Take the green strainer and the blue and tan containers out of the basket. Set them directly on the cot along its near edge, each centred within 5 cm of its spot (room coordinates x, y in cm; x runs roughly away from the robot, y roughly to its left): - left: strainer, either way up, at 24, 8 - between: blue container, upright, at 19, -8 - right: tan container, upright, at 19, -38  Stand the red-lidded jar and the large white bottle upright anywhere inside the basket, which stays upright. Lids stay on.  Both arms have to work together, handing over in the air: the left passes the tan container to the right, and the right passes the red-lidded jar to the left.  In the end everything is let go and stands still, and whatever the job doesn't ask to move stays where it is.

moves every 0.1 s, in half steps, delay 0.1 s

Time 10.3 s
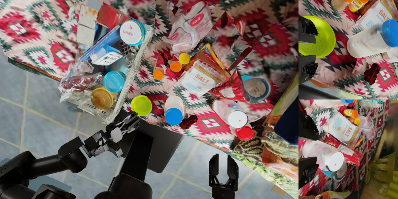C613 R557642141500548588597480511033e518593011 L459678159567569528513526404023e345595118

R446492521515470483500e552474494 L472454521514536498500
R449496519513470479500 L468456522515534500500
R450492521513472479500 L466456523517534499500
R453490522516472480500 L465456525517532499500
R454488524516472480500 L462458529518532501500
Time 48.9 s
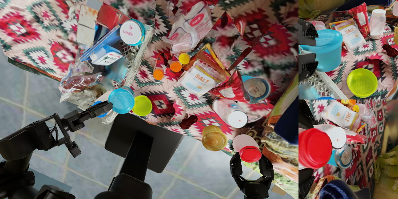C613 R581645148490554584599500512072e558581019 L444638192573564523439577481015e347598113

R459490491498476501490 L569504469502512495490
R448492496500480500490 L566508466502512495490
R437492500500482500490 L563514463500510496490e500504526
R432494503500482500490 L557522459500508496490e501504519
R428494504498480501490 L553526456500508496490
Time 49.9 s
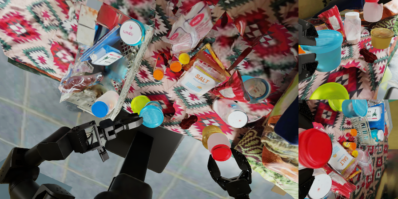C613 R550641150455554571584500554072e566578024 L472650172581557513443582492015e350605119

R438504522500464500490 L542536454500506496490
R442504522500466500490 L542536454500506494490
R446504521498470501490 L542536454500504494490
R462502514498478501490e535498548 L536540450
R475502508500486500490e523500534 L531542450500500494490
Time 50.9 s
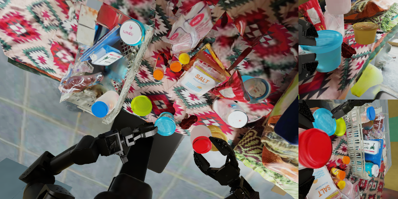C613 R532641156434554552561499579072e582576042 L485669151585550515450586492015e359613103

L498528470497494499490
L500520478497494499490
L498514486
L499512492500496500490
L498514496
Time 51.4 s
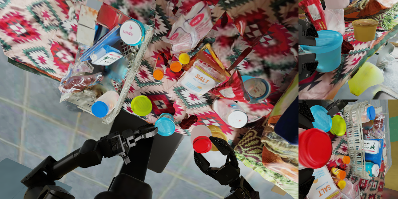C613 R532641156434554552561499579072e582576042 L484675147584550519451587490015e360611098

L500512496
L500510496
L501508497
L500510500
L501510502
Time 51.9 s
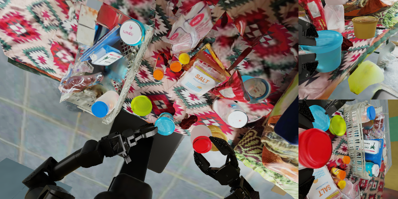C613 R532641156434554552561500579072e583576042 L484678146584550520451587489015e361612096

L503504501
L503502501500498500518
L500502500500498500518
L500502500500500500515
L497504499500500500507
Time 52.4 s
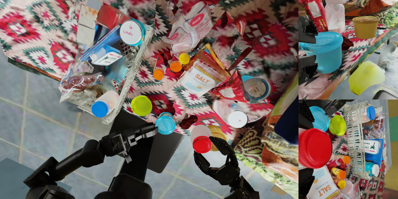C613 R532641156434554552561500579072e583576043 L485678146584550520452587489027e361612096

hold
hold
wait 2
R482500510 L479484496
R465500519 L460468493
R450498521 L465456515493498503500
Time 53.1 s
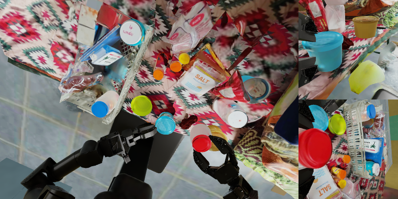C613 R531641158434554552562500578072e584575044 L482677146584550520452587489031e360610097

R450498521 L475454539486496508500
R468498511 L491464534493498503500
R468498511 L498466538493498503500
R458498520 L497464549486496508500
R448498520 L499448565490494506500
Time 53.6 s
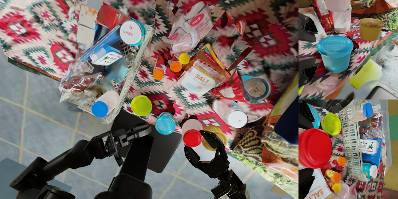C613 R520641163434554552562500578072e589572056 L476668154580558516446581476031e355607103

R449498519 L499450565490494506500
R450498521 L498448564486494508500e499522559
R448498522 L498446564486494508500e503524564
R451500518 L499442559484496509540
R455500517 L498440557482494510540
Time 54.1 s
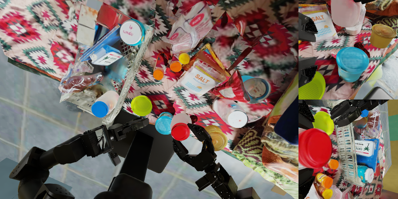C613 R508642170434554552562500579072e593566073 L474657168573568510440570461039e356613116

R468498511 L501452543490494506540
R469498513 L501450539488494507525
R464498517 L497444538477494512513
R469498515 L503444538485494506505
R468498516 L503442533484494509500
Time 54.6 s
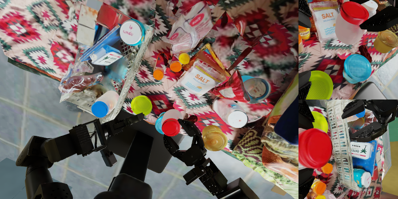C613 R500642173434554552561500579072e594564085 L472647177565576503436556447082e361619130

R461498521 L497438529473492513500
R469496515 L503446529487494505500
R471498514 L503448529486496508500e517480593
R462500523 L494444526474494515500e522460621
R469498515 L498452531487494510500
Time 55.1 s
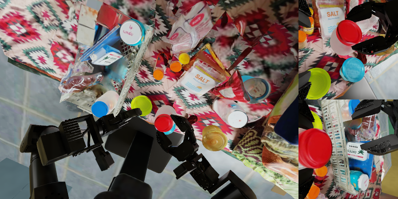C613 R492642177434555552562500579072e592563097 L471635183556582489435536433082e369620150

R471498514 L500454526487494510500
R463498520 L495450524474492515500e523446592
R469494515 L502458525486494508500e507442573
R472496516 L503478518489496509500
R469498519 L506492504480496510500
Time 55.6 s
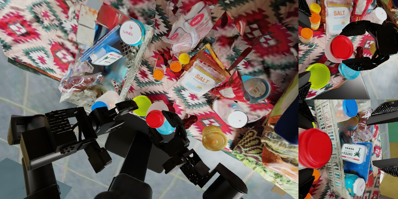C613 R484642181434555552561500579072e589563108 L469625189548585479436518425082e373610171

R467496514 L509490507484496509500e513462540
R477498512 L511502500492498506500e499462529
R482498510 L508512499495498504500
R485496511 L510516492495498504500
R489496509 L508512492494498502500e496480510
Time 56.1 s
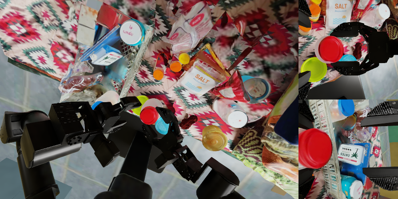C613 R478642184434555551561500579072e586564115 L471626189544585471438505421082e376604177

R490496506 L507510495e489472511
R491498504 L502508499499500503500
R491498504 L505506496497500503500
R492498506 L505506496
R492496506 L506506498e493478509
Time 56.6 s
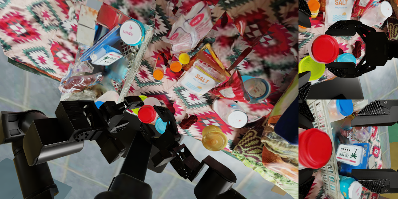C613 R476642185434555551561500579072e585564117 L473629188543585469439502421082e375601179

R493496505 L506506498498500501500e491472510
R494496502
R496496502
R498496501
hold
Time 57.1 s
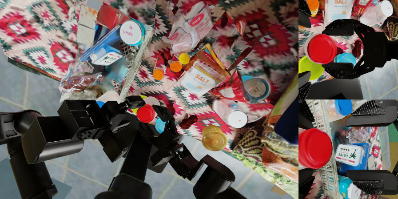C613 R475642186434554552561500579072e584564118 L473630187542585468439501421082e375599180

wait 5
L508518494
L515532489
L513532484
L510526487
L511522489
L509520490e500500500
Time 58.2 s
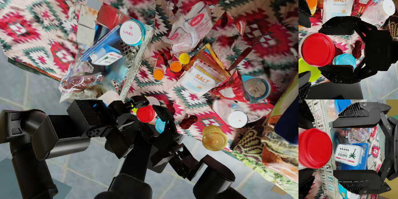C613 R475642186434554552561500579072e584564118 L476636186542585469439501421082e376601180

L507518491e498498501
L504514494
L506512493
L506512493
L506512493
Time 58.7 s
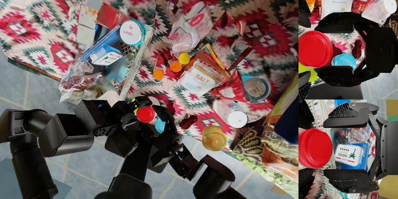C613 R475642186434554552561500579072e584564118 L478640184542585468439501421082e376601180

L503508497500500500460
L501504497500500500460
L501502497500500500460
L501502497500500500460
L499502498500500500460
